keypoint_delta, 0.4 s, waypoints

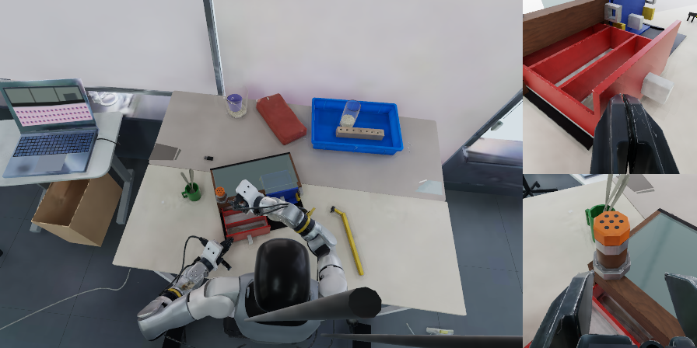R -78 952 429, -74 48 47, 53 -1 85, 49. L -90 1026 302, 61 25 76, 78 -1 -63, 0. Camera 1093, 1 88 48, 100 -1 0

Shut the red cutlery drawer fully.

R547496503504515486511525491 L491501525500503499500503499
